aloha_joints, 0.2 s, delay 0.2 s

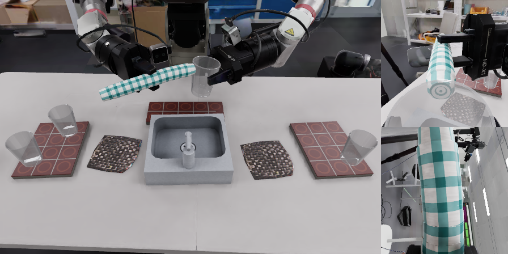R joints 7 -22 15 -114 57 -26 -109, 317 -69 276, 72 69 2, 3 -6 100, 32. L joints 2 41 -24 -114 -49 -31 23, 258 58 256, 44 -89 -10, -90 -44 -1, 66. Camera 811 32 600, -72 -1 -69, -2 100 0
[0.033, 0.717, -0.413, -1.983, -0.853, -0.548, 0.404, 0.75, 0.129, -0.380, 0.269, -1.995, 1.001, -0.454, -1.906, 0.36]

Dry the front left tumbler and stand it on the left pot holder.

[0.044, 0.775, -0.411, -2.071, -0.858, -0.494, 0.349, 0.28, 0.126, -0.375, 0.269, -1.968, 1.079, -0.449, -2.018, 0.00]
